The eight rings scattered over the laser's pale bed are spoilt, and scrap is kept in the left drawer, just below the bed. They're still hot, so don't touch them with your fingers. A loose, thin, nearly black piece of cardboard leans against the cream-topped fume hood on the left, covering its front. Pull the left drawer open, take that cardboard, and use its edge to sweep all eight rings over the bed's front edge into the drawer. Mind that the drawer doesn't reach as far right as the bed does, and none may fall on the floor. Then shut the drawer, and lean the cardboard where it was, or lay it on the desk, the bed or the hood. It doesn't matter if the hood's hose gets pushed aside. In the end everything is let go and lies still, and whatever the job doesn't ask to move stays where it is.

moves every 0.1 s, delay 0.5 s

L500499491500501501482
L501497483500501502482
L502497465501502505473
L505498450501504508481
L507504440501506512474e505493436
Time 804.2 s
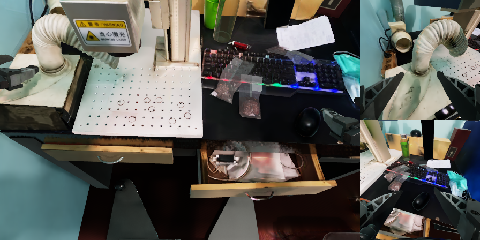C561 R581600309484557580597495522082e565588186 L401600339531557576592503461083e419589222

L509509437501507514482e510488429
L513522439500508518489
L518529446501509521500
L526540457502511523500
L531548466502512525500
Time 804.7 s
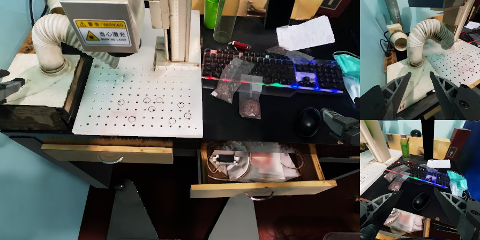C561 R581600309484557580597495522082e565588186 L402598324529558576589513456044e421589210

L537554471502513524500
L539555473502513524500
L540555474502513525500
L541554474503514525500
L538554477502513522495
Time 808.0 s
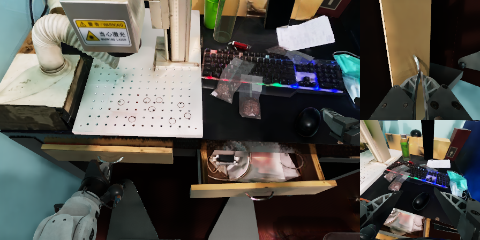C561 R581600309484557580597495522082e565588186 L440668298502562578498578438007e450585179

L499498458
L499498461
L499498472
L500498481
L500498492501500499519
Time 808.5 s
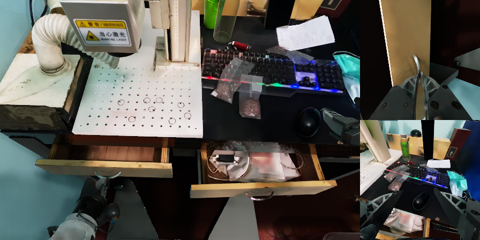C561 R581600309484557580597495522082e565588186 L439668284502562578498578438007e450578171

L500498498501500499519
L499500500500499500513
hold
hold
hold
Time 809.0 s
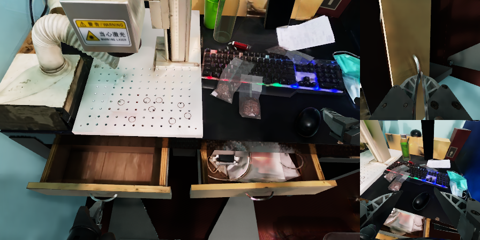C561 R581600309484557580597495522082e565588186 L439668269502562579498579438009e450570164

hold
L500496495
L500493491
L493483486499499501505
L487474485498498501505
L476465492496497503508
L466458501495496504506
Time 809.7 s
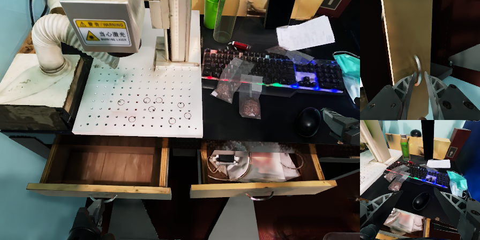C561 R581600309484557580597495522082e565588186 L439667269502561579498579439024e450568162

L461452512496495505507
L460452517495495505505
L462451526495496505507
L465451532495497505505
L467450540495498505507
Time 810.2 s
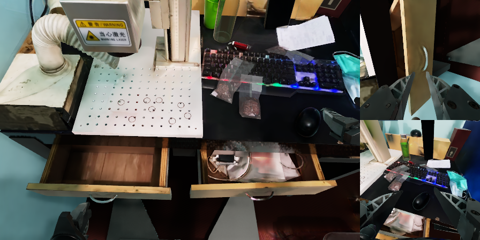C561 R581600309484557580597495522082e565588186 L432655265497565576499576435033e450562158

L468450543496498505505
L469448546497498505506
L468449546496498504500
L472456548496500504500
L475465549495500504500
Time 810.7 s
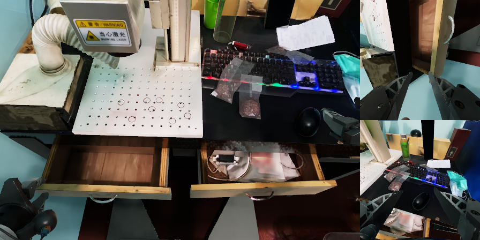C561 R581600309484557580597495522082e565588186 L412633275486574566500567426043e443562159

L483481547493500503500
L490493546492501502500e446490562
L495498535494501501500e456481544
L495499523496501503500
L498500511
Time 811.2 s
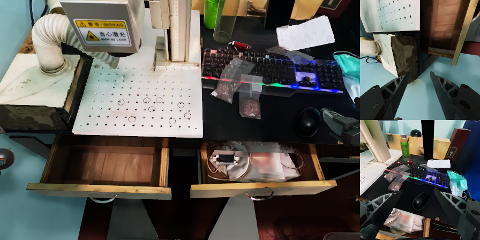C561 R581600309484557580597495522082e565588186 L398612294479581555500556417050e420576181

L499499504e493494504
Le495495500
hold
hold
hold
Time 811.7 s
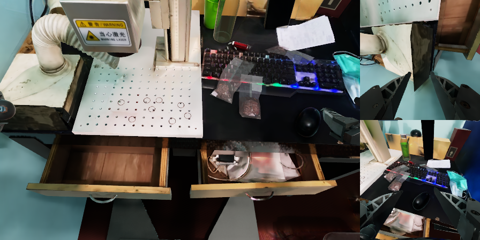C561 R581600309484557580597495522082e565588186 L394610310477586546498547412050e400574204

L501507504
L501514508
L500518511e491492507
L500519513e489490508
L498516509
L498511507
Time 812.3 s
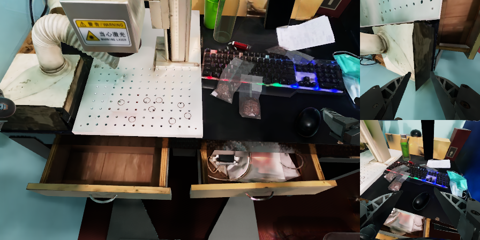C561 R581600309484557580597495522082e565588186 L394610311477586546498547412050e398572205

L498503499
L499499491e495491489
L499498483e495488482
L498499478
L499500479499500500479
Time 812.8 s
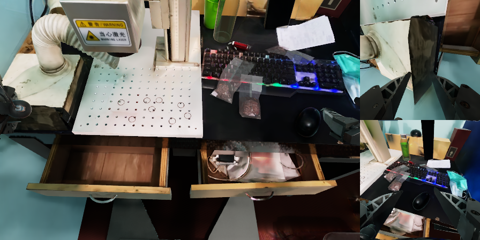C561 R581600309484557580597495522082e565588186 L394619316477586545498546411050e396570207

L500502481499500499479
L500502484500500499468
L499503485500500500478e501493484
L499503488500500500482e499492487
L499502490500500500492
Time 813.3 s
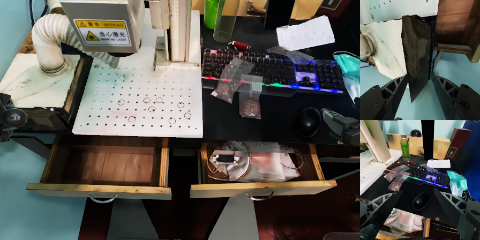C561 R581600309484557580597495522082e565588186 L393619310477586546498547412046e395567202

L500500495
hold
hold
hold
L500492498501500500499
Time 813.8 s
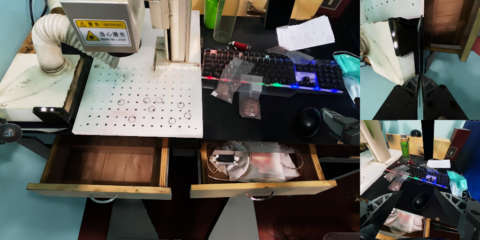C561 R581600309484557580597495522082e565588186 L393620303477586546498547412003e397565194

L501485497503500500499
L504471494506500500499
L505460490507500500499
L512458495509504499499
L518462502510508499499
L533473514511516498499e505497490
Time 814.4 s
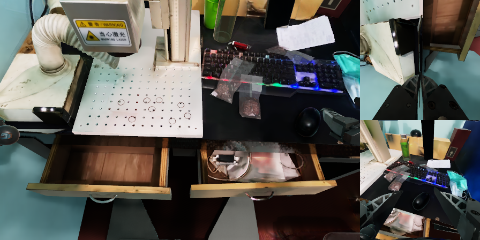C561 R581600309484557580597495522082e565588186 L393618302477585547498548412003e398565192

L545483524512524498499e499497497
L555495522510527497499
L564501519508529496499
L568507512505529497499
L569510508504527498499
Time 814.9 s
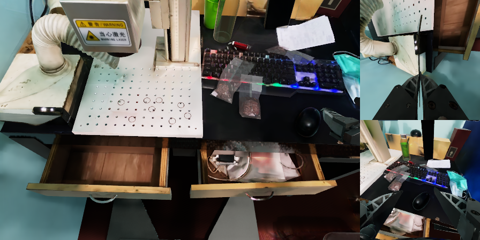C561 R581600309484557580597495522082e565588186 L401599302485577562490561422003e402565184

L569514502501525500499
L570516498499525502499
L570515497499525502499
L570516497499524503499
L568514501499523505499
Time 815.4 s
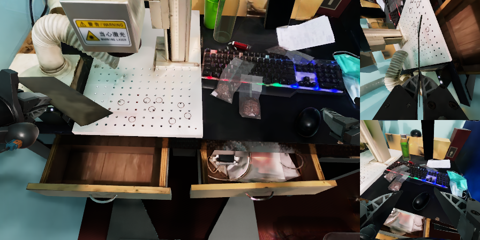C561 R581600309484557580597495522082e565588186 L432598311524566572460574446003e399563188

L566512506499522506499
L561508513499519506499
L560506516499517506499
L544505513499512504499
L529506510499508503499
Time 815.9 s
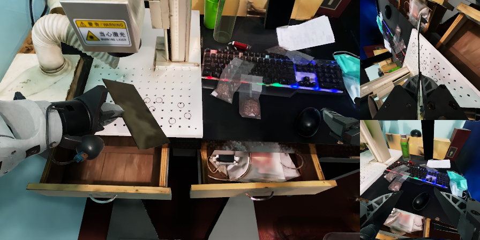C561 R581600309484557580597495522082e565588186 L469608308550569552438571466003e392563208

L513507505499504502499
L507504503
L502503501
hold
hold
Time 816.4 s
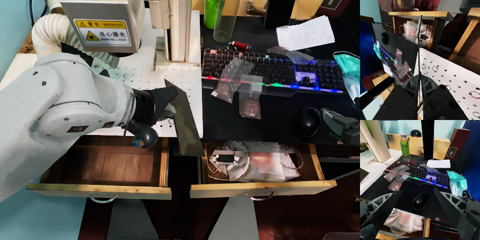C561 R581600309484557580597495522082e565588186 L495615311555577533423562483003e404578233

hold
L495502501498500501499
L489503502498499502499
L481503504498497502499
L476502504498496501499
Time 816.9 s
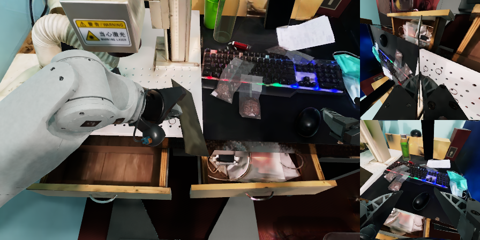C561 R581600309484557580597495522082e565588186 L498616312555577531423561485003e406579236

L471504504499495501499
L468504503499495502499
L467504502498496502499
L466503502498496502499
L465504502498496501499
L465504502499497501498
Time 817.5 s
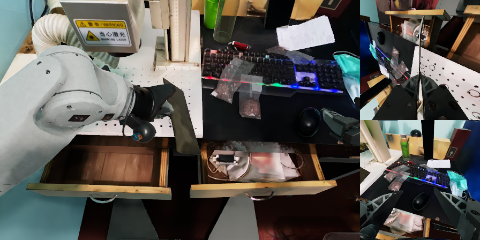C561 R581600309484557580597495522082e565588186 L491617313554579531423560480003e404577235

L465504502499497502499
L465504501498496502498
L465505502498496502499
L465505503498496502498
L465504504497493502498
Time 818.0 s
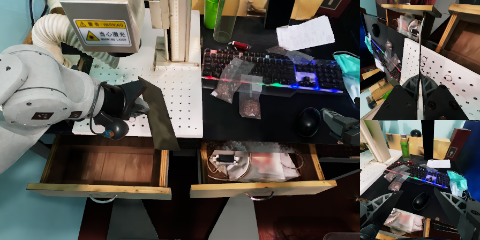C561 R581600309484557580597495522082e565588186 L475617315551579533424560474003e396570229

L465504505497491503498
L470504506496488503498
L474505507495485503498
L480504505495483503498
L485504504495482503498e501502501
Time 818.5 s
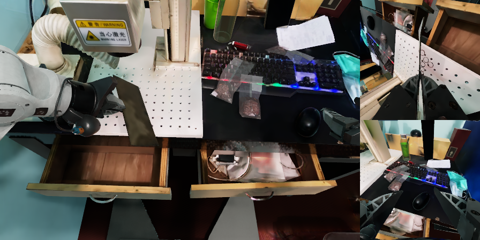C561 R581600309484557580597495522082e565588186 L460617317549580535426559468003e391564225

L492503501494483503498
L495502500494483503498
L498502499495483503498
L499501498495483503498
L501500495495483503498
